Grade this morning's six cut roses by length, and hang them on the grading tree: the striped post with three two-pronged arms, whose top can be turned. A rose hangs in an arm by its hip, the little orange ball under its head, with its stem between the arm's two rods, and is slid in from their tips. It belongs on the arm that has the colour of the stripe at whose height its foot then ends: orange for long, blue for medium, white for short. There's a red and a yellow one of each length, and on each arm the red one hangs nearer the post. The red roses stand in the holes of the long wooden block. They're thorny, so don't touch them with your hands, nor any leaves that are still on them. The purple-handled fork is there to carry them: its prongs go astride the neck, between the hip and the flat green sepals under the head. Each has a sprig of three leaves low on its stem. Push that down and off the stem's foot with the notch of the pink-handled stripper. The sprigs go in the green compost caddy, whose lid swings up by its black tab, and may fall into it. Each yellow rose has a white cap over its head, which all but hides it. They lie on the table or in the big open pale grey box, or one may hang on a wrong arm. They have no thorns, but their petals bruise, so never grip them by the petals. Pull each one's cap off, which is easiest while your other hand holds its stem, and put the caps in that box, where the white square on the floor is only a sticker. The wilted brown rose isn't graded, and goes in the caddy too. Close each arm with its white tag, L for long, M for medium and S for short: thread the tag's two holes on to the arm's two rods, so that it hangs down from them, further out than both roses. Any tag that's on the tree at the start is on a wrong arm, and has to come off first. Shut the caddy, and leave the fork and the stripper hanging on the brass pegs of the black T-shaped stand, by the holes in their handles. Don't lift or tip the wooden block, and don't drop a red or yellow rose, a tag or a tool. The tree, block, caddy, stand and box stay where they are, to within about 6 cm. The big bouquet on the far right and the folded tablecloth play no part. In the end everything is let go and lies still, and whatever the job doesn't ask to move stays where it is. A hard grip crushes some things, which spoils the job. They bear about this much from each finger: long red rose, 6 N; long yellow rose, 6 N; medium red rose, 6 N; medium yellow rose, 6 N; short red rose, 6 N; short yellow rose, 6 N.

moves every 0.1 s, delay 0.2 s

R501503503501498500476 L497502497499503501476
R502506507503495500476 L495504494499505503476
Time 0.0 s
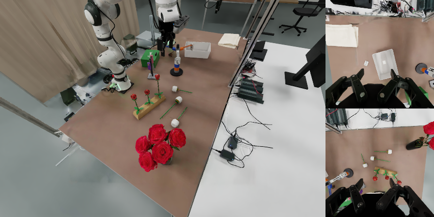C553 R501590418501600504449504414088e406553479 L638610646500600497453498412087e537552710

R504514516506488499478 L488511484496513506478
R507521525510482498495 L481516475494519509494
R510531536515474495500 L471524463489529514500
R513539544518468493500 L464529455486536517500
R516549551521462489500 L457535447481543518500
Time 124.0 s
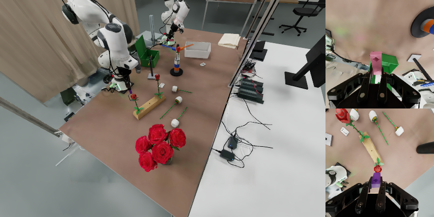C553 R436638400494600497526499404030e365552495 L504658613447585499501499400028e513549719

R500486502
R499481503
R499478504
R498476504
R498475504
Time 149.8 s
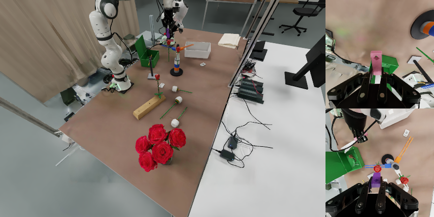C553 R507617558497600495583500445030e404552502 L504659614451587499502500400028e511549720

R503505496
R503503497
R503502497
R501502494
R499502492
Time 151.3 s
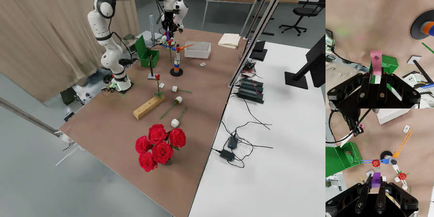C553 R505618549495600494584501446030e401551502 L504659614451587499502500400028e511549720

R493502495
R494503496
R495503496
R496502497
R497502498
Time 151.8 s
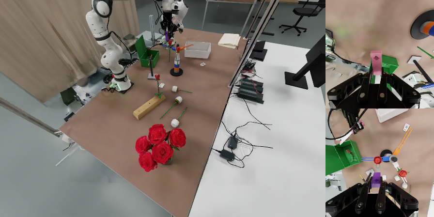C553 R503618547496600493584500445030e397550502 L504659614451587499502500400028e511549720

R497502498
R497502498
R497502498
R497502498
R497502498
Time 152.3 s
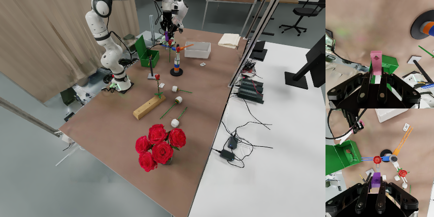C553 R503618547496600493584500445030e396550502 L504659614451587499502500400028e511549720

R497501498
R497501499
hold
hold
hold
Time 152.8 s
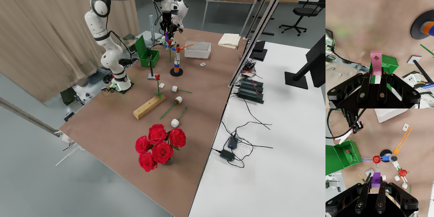C553 R502618546497600494584499445030e394550503 L504659614451587499502500400028e511549720

hold
hold
hold
hold
hold
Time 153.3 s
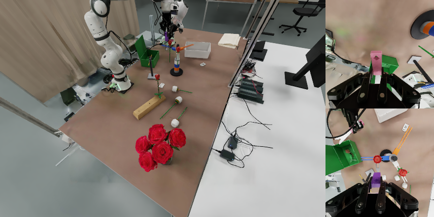C553 R502619546498600494583498445030e394550503 L504659614451587499502500400028e511549720

hold
hold
R499494498
R498488496
R495479491
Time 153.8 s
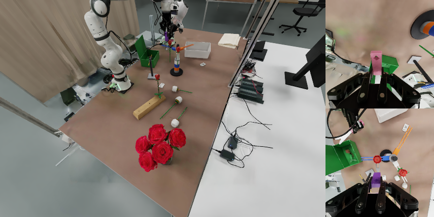C553 R502619546498600494584498445030e393550503 L504659614451587499502500400028e511549720

R492471488500501501490
R485469479500505502490
R481470472500508502490
R471473456500512502490
R463476442500515502490
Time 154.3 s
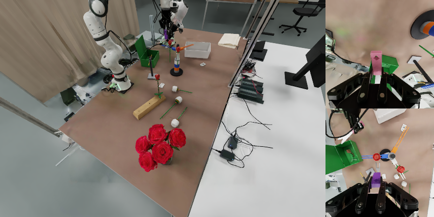C553 R500612542498600495582499443030e390550503 L504659614451587499502500400028e511549720

R454483429500517502490
R448489422500517501490
R445496420500516501490
R444502420500516502490
R446509421499516502490
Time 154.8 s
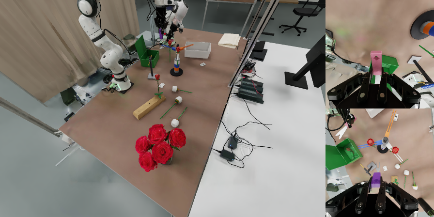C553 R489604520496600498571501429030e376551503 L504659614451587499502500400028e511549720

R450513421499515502490
R455518420498514502490
R458520416497514502490
R463524414496514502490
R469527413495514501490
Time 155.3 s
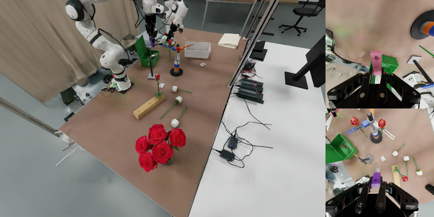C553 R471606490495600502556504417030e359555505 L504659614451587499502500400028e511549720

R476530414494514501490
R480533415494513501490
R485533421494512502490
R489533426494512502490
R495530437495510503490
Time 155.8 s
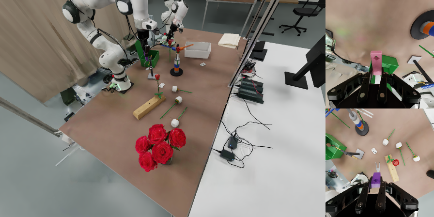C553 R461617459496600502540503409030e356556506 L504659614451587499502500400028e511549720

R499527446495509504490
R504520459496506504490
R507514469496505505490
R512507481496503505490
R516502488496502504490
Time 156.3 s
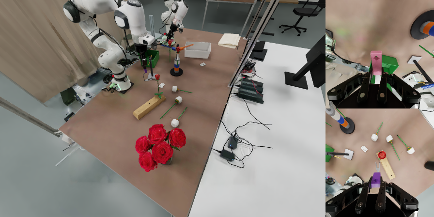C553 R460628441498600501529501404030e360554505 L504659614451587499502500400028e511549720

R517498492496502504490
R517496494496502504490
R514496495496502504490
R510496495497502504490
R507496494497502503490
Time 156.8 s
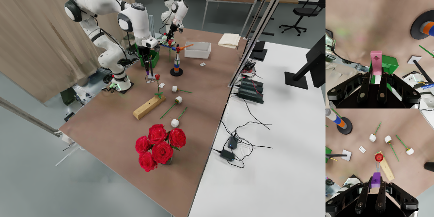C553 R464630439497600500529501404030e365553503 L504659614451587499502500400028e511549720

R506496494497502503490
R505497494497502503490
R505497494497502503490
R505497494497502503490
R505497494497502503490
R505497494497502503490
R504497495497502503490
R502499495498502503490
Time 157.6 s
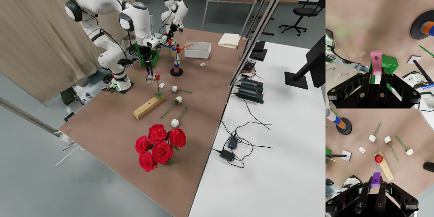C553 R465629439497600499529500404030e366552503 L504659614451587499502500400028e511549720

R500499496499501503490
R498500496
R496499497
R496499498
R495498498
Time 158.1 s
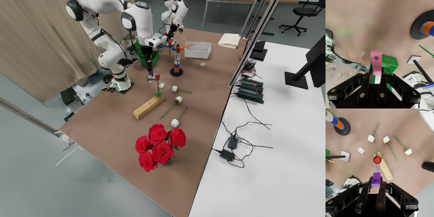C553 R467629438495600498528499404030e368552502 L504659614451587499502500400028e511549720

R495498498
R495498498
R495499498
R495499498
R495499499
R495499499
R495499499
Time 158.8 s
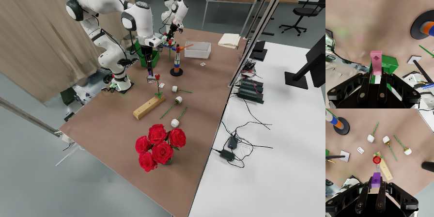C553 R467629438495600498528499404030e368552501 L504659614451587499502500400028e511549720

R495499499
R495499500
R496499500
R498499500
R498500499
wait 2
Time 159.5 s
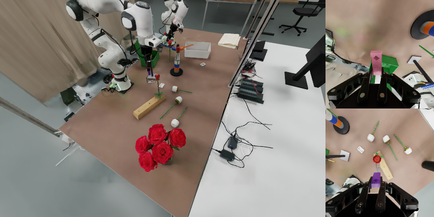C553 R467629438494600498528499404030e368552501 L504659614451587499502500400028e511549720

R501500500
R503500501
R507500502
R510500503
R513500504
R514500504
R516500505
R517500506
R518500507
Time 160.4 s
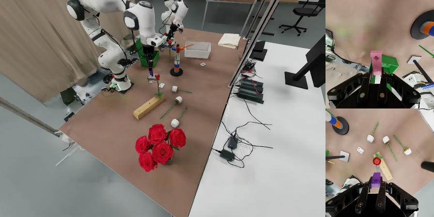C553 R470629438493600497527499404030e371551501 L504659614451587499502500400028e511549720

R519500507
R519501508
R520501509
R518501509
R517500509
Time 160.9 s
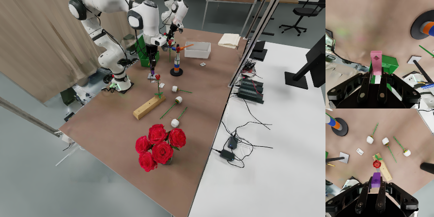C553 R474629439492600496528498404030e375550499 L504659614451587499502500400028e511549720

R513500508502500498490
R510500507502500497490
R508500507502500497490
R507500507502500497490
R507500507502500497490
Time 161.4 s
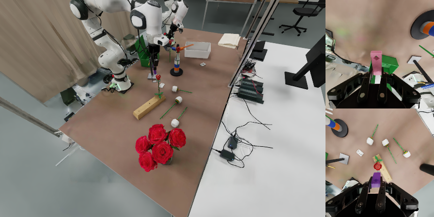C553 R477629440491600495528498404030e377550498 L504659614451587499502500400028e511549720

R507500507502500497490
R506500505502500498490
R503500503
R501501501
hold
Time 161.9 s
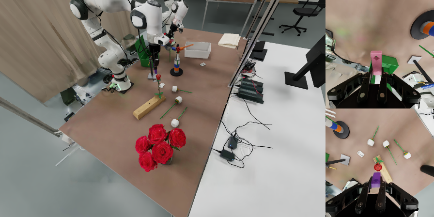C553 R479629441493600496528498404030e377550498 L504659614451587499502500400028e511549720

hold
R502501501
R504501501
R506501501
R508501501
R508501501
R508501501
